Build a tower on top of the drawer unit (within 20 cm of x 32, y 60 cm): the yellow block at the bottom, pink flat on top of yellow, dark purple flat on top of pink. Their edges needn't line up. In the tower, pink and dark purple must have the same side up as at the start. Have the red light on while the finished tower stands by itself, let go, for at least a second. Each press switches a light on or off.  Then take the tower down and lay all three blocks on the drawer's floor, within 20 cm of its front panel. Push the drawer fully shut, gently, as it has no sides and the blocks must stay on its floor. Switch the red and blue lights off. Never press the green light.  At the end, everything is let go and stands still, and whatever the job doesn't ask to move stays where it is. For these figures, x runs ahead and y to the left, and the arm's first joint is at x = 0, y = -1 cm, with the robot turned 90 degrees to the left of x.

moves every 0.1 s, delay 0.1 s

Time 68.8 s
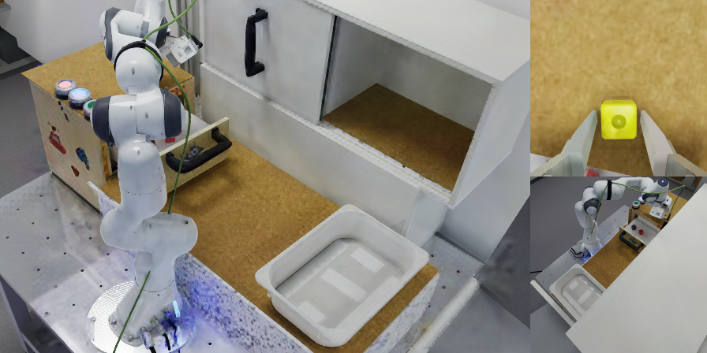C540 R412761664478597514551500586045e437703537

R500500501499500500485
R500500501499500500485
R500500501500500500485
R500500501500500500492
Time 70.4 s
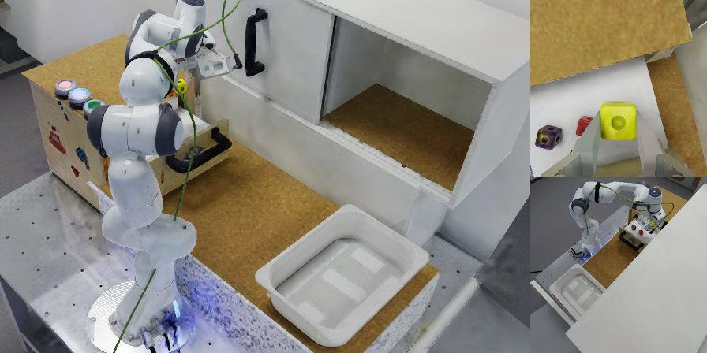C540 R447759652484596521587504548034e437701521

R509570485502520495490
R505557487502512494490
R505546488502507494490
R507533490502504495490
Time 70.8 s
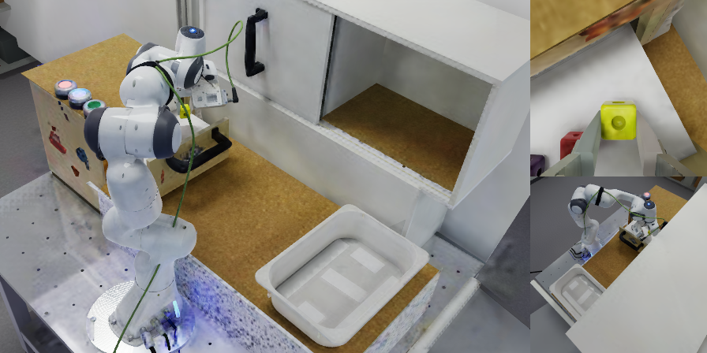C540 R448780650488597522595505531034e437701519

R508525492503503495490
R507518494503502495490
R506515495502501495490
R505510496502501496490
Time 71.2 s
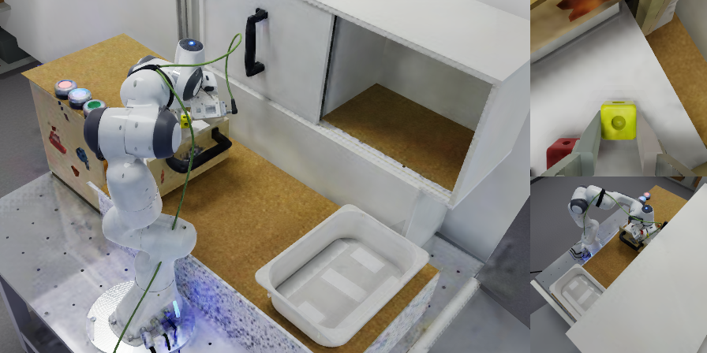C540 R449788649489597523595504530034e436701519

R505506497502501496490
R505504497502501496490
R505503498502501496490
R505503498502501496490
R505503498502501496490
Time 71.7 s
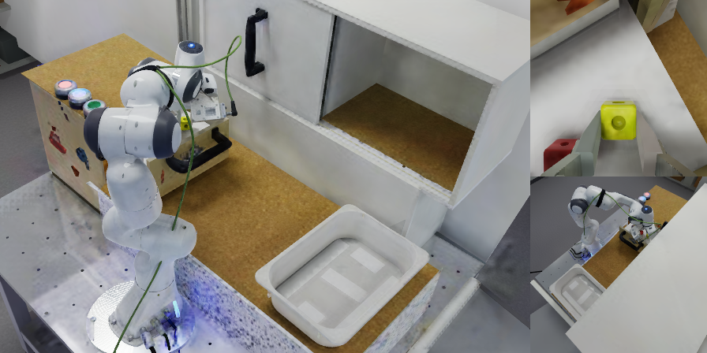C540 R449789648489597523595504529034e436701519

R504503497502501496490
R502502496501500497490
R500500496
R499499495
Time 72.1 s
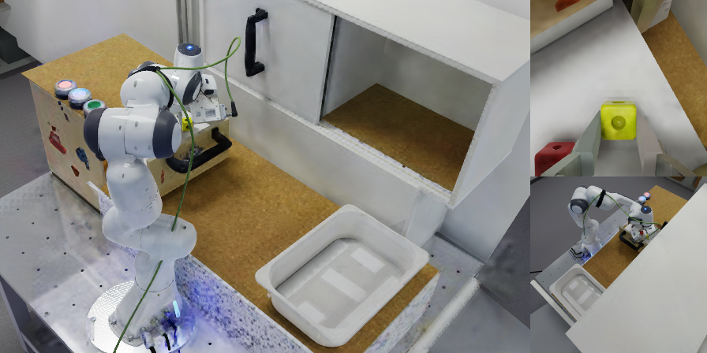C540 R450790649492597524596501529034e436701519

R499499496
R499499497
R499499498
hold
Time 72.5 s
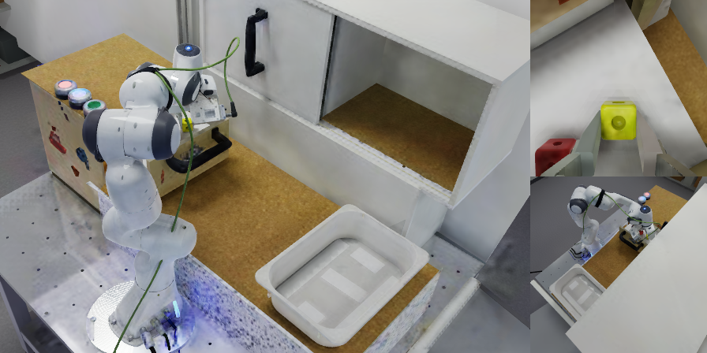C540 R451790647493597524596500529034e436701518

hold
hold
hold
hold
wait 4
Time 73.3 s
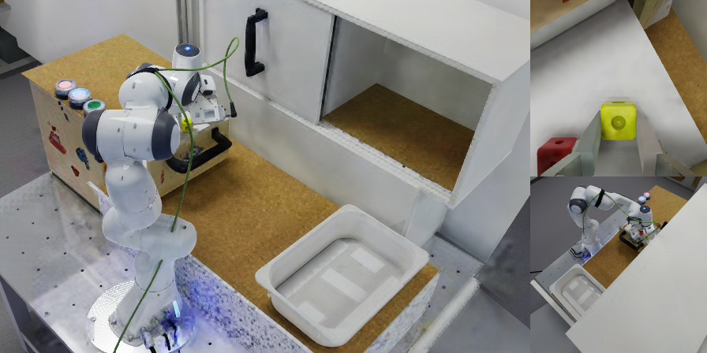C540 R450790647493597524596500529034e436701517

hold
hold
R500499501500500500527
R500499501500500500527
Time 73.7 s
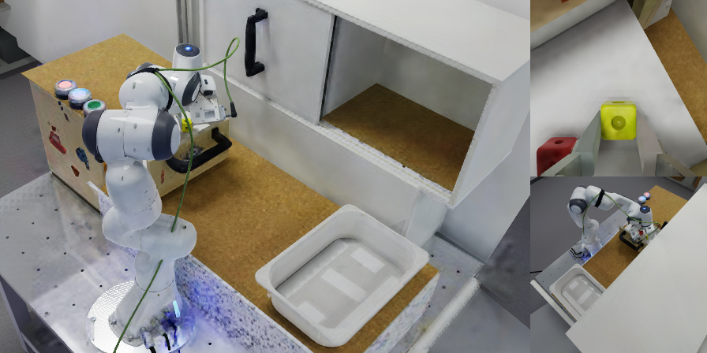C540 R450790647493597524596500529038e436701517

R500499501500500500517
hold
hold
hold
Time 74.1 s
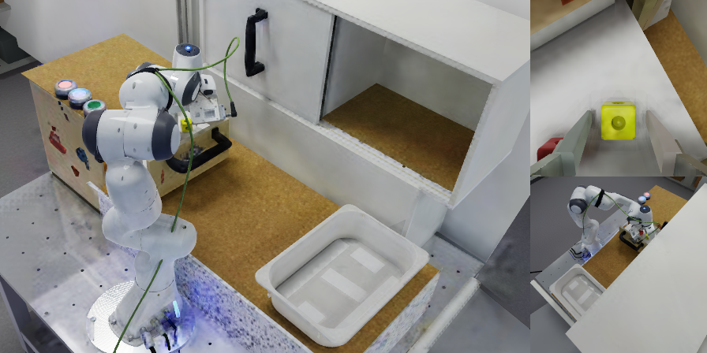C540 R450789647493597525596500529060e436701517

hold
R500484500
R500468500
R507447487499497500500
R514432474499494500500
R527440451500490500500
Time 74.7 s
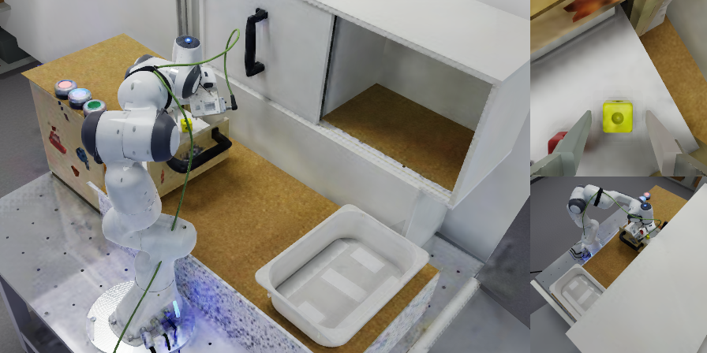C540 R451781647493597524596500530060e436701515

R537454433500485500500
R543477419500483500500
R545493413500482500500
R544506411500482500500
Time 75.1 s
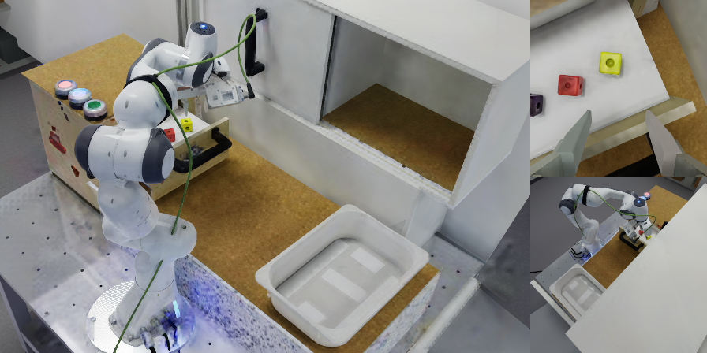C540 R462765630489597523591500540060e434704501

R542512410501481500500
R539521415501481500500
R536529419502481500500
R523544440502484499500
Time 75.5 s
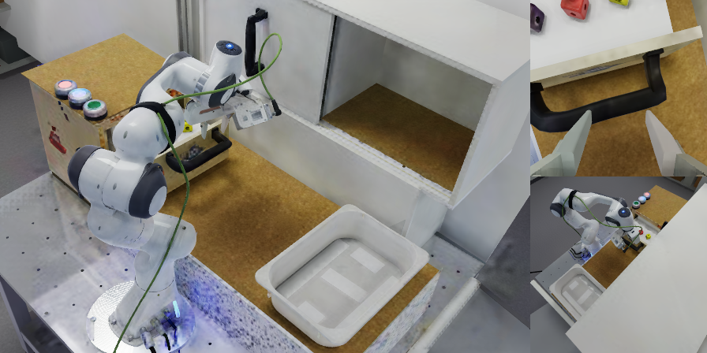C540 R477768604485597520584501555060e433709485

R511556460502486499500
R500555480501490499500
R497551493501493498500
R498533498502495498500
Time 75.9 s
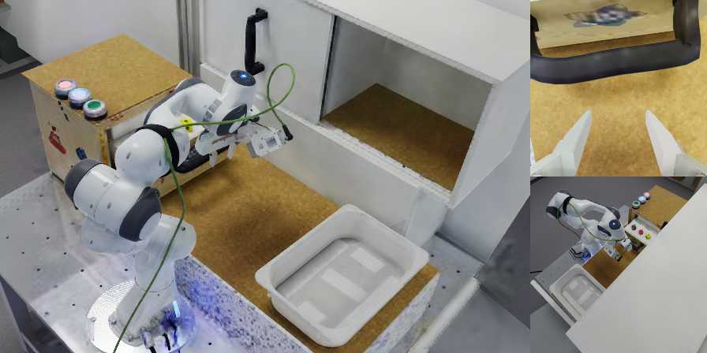C540 R481782591482597518577502564060e432714477

R500517499502496498500
R502506500502497498500
R504501500502497498500
R504500500502498498500
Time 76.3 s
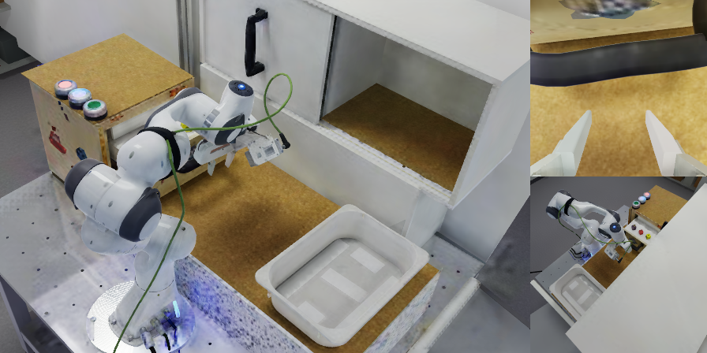C540 R480788591482597518576503565060e432714477

R504500500502498498500
R503500499
R502501499
hold
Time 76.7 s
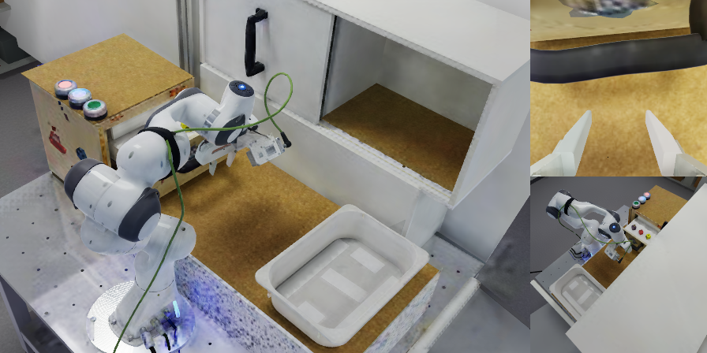C540 R481788591482597519575501566060e431714477

R498501499
R497500500
R497500500
R498499500
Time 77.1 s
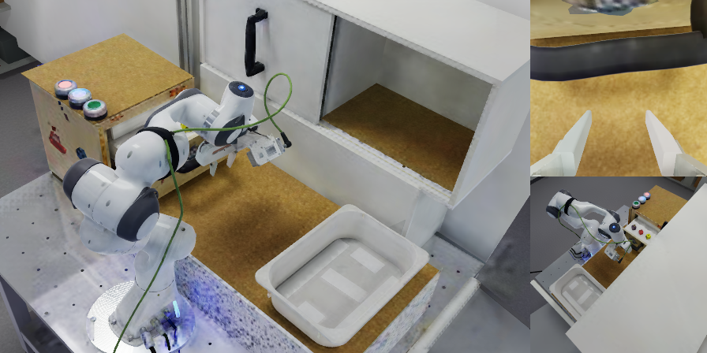C540 R482788591483597519575500567060e431714477

hold
hold
hold
hold
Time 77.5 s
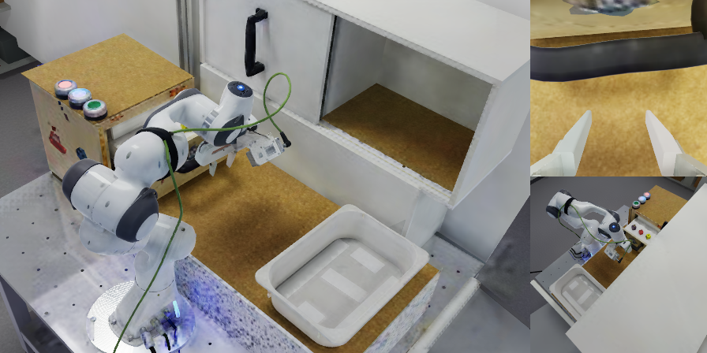C540 R481788591483597519574500567060e430714477

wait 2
R495500505500500501492
R490500509500500501492
R484500515500500501485
R478500520500500501485
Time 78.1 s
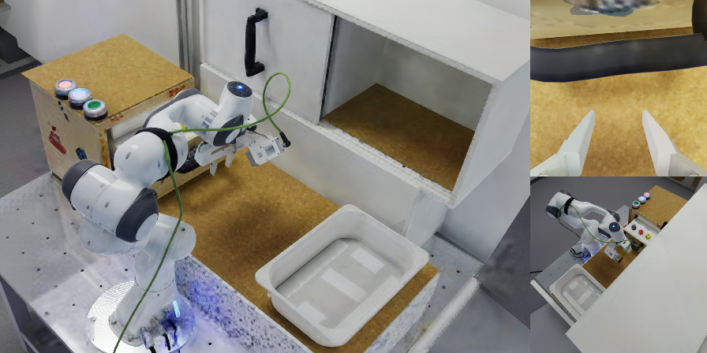C540 R481788591484597519574499567049e430714477

R473500525500501502485
R470500528500501502485
R468501531500501503485
R467501533499501503485
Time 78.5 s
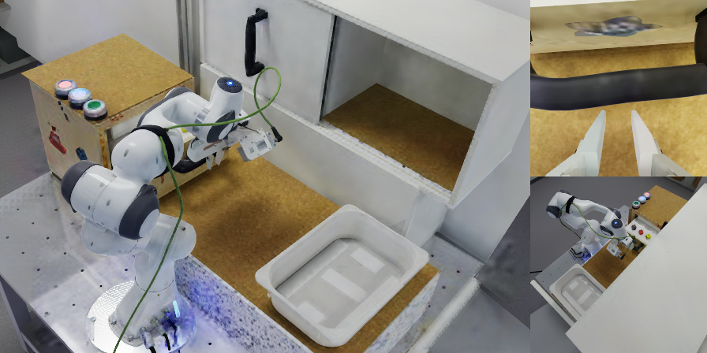C540 R475788596485597520574498567025e430714477

R465502535499501503487
R463502539499501503490
R461501542499501503492
R460500543499501503495
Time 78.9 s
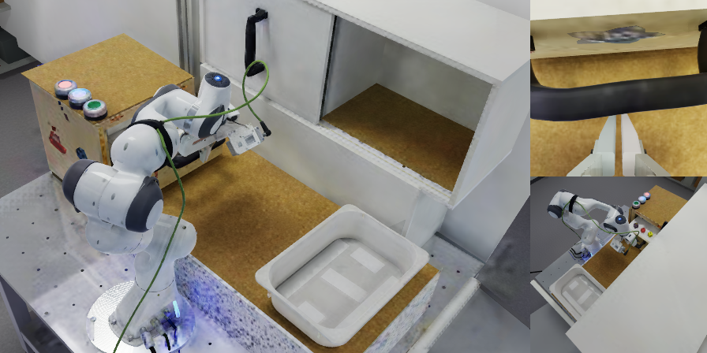C540 R467788603486597520574497567003e432712480

R460499543499500504500
R459499544499500504500
R459499544498500504500
R459499544498501504500
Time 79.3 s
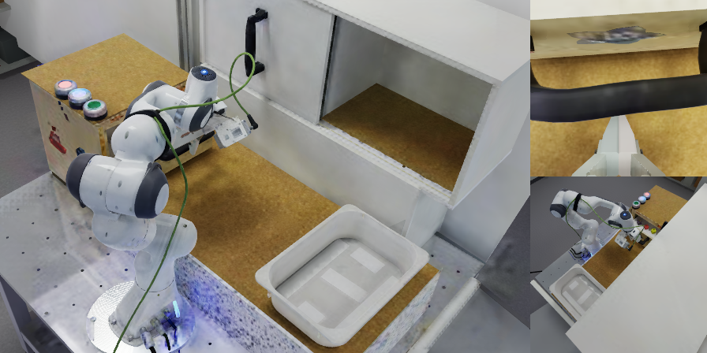C540 R457788611486597521574496567000e434709485

R459499544498501504500
R459499544498501504500
R461499542499500504500
R463499540499500504500
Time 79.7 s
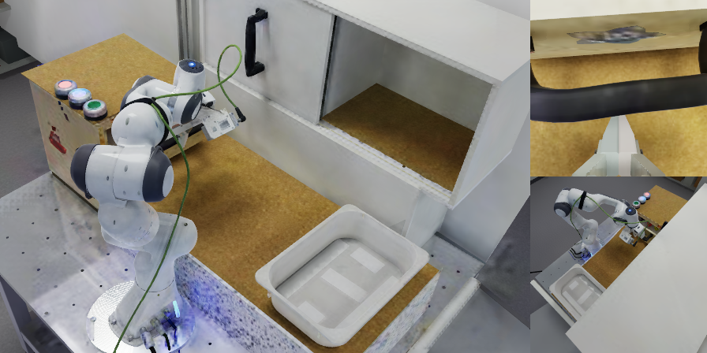C540 R448789620486597520574497567000e435706492

R467499536499501504500
R469499534499501504500
R473499530499501504500
R475499528499501504500
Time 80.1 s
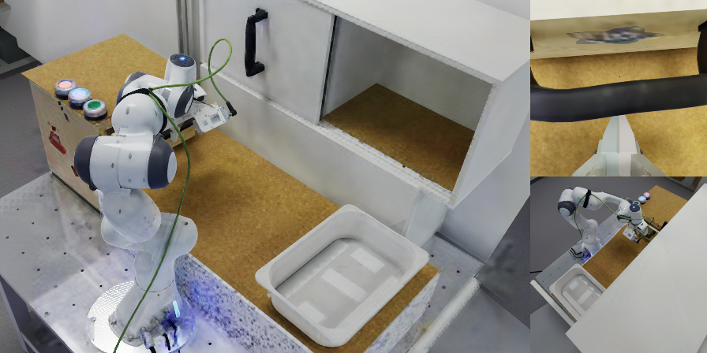C540 R442788627486597520574497567000e436704498

R478499525499501504500
R479499523499501504500
R480499521499501504500
R480500520499501503500
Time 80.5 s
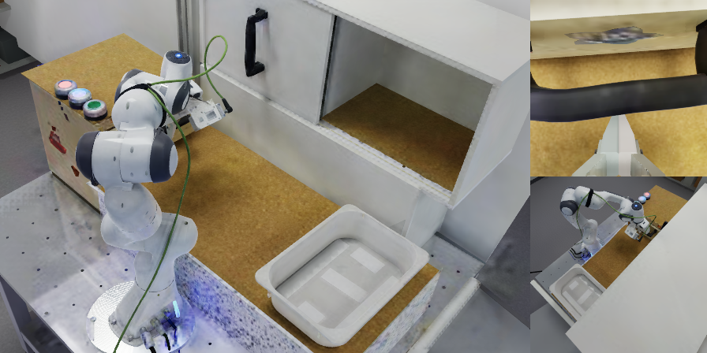C540 R439788630486597520574497567000e436703501

R482500518499501503500
R484500517499500504500
R486500515499500504500
R487500514499500504500
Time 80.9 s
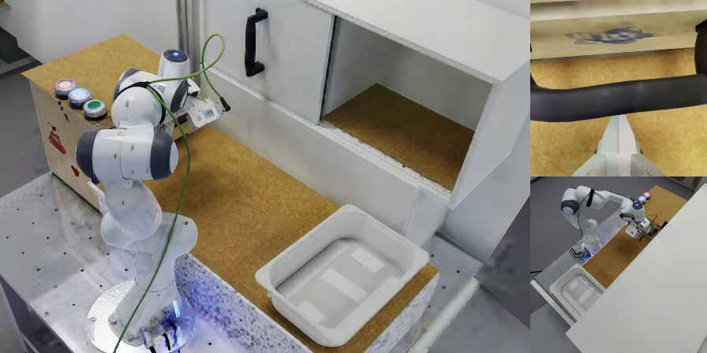C540 R437788632486597520574497567000e436703502

R487500514499500504500
R487500513499500504500
R489500512499500503500
R492500509
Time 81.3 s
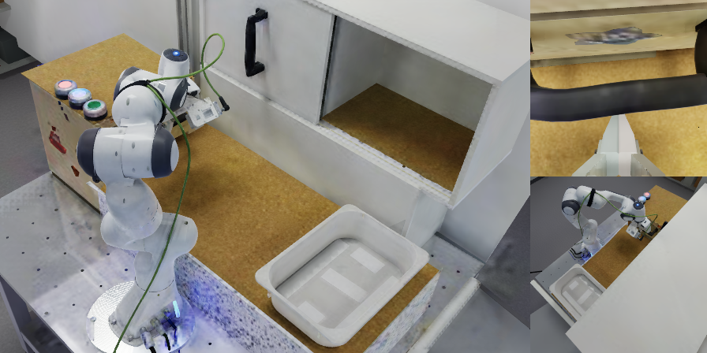C540 R436788633484597520574498567000e436703504

R496500506
R495498504
R495497503
R495497503
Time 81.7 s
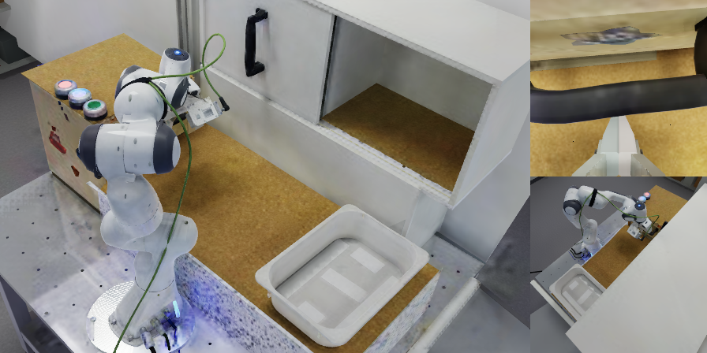C540 R436789634483597519575500567000e437702506

R495497503
R495496503
R495497503
R495496503
R495496503
R495496503
R504489494
R514481486
R515455484
R514431481499500499500
R497417481
R482413483498500497500
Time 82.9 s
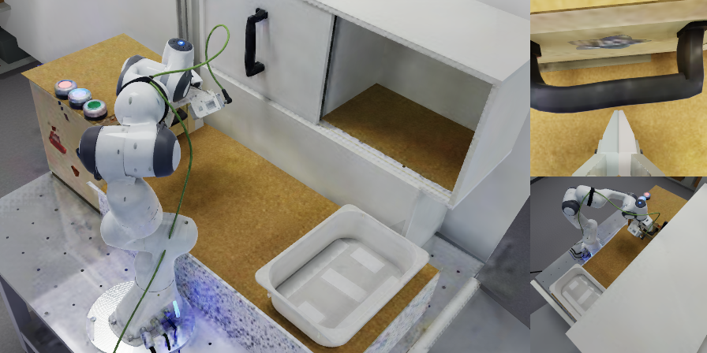C540 R436777634481596520575501566000e437703504

R464424486497500495500
R451436489496500494500
R441449493495500493500
R438458497495501493500
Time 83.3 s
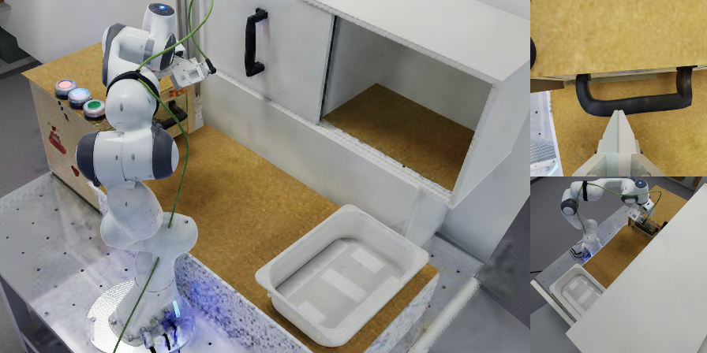C540 R422752633481596520574501567000e436703502

R435471501494501493500
R433481505494501493500
R433492507494502493500
R433499508495502493500
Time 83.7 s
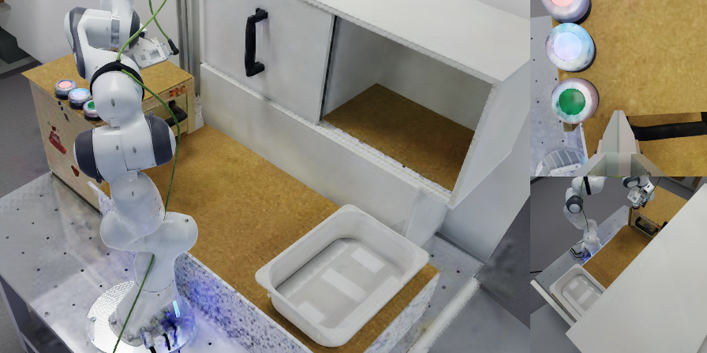C540 R395741634481597517573502568000e434702509

R442506508496502492500
R451509508497502492500
R474517507498502492500
R492523507499502492500
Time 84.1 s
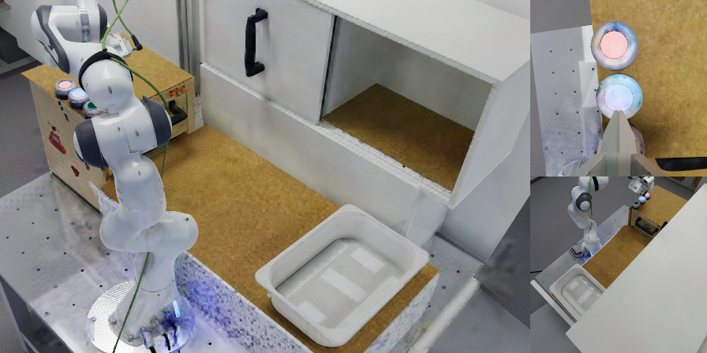C540 R370742635482597513573504568000e431701520

R509519507500502493500
R517512506501502493500
R521506505502502493500
R521503503503502493500
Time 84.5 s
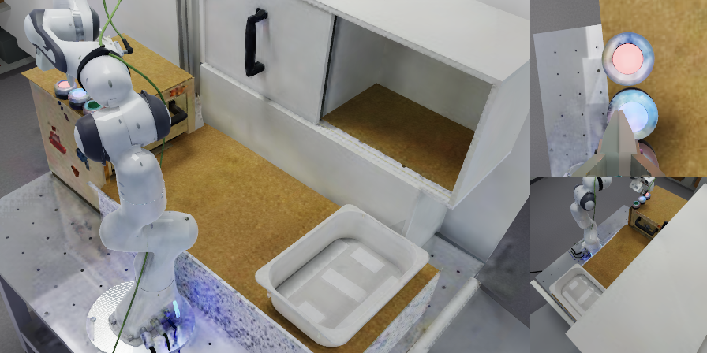C540 R365746636482598510573506568000e430701525

R521503503503502493500
R521503503503502493500
R518502501502502494500
R514502499501502496500
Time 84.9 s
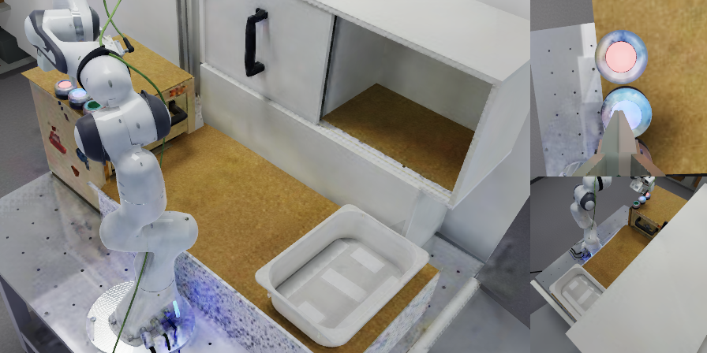C540 R367747637486598512574503568000e430701525

R511501497
R508501496
R505501495
R502501495
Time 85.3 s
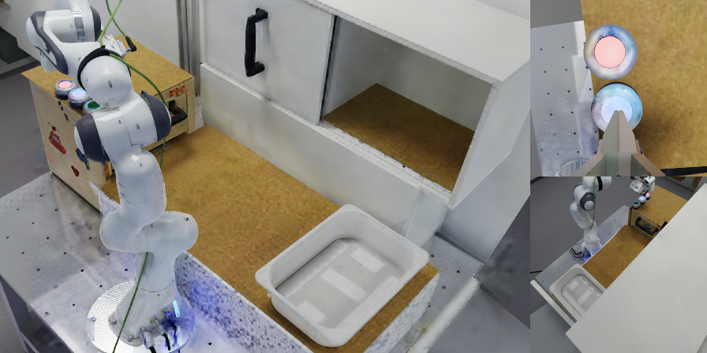C540 R370747638488598513575500566000e430701524

R500501496
hold
hold
hold
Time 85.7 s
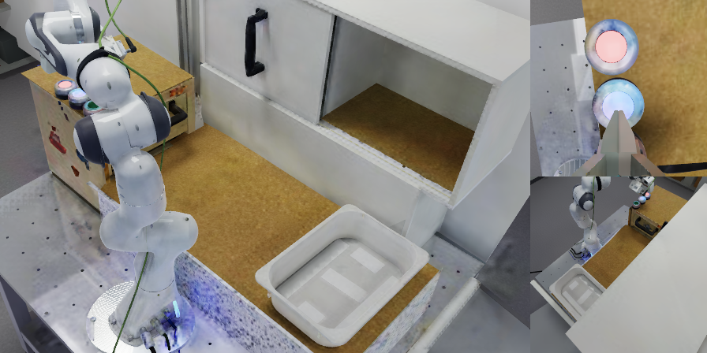C540 R370747637489599513575500566000e430701523

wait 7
R499506501
R499512501
R499516501
R498517502
R497516503
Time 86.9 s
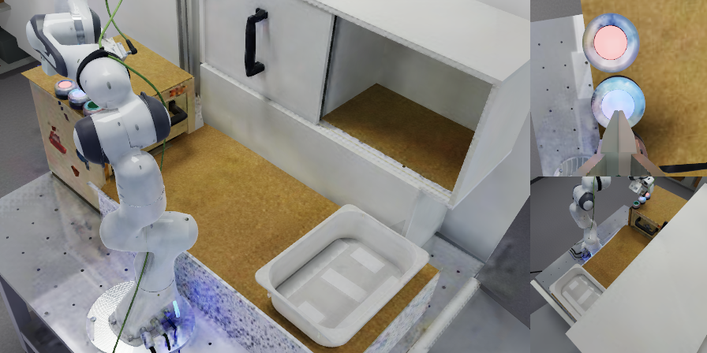C540 R371750636490599511575500566000e430701523

R497515504
R497514504502499502500
R497513504502499502500
R497509503502499502500
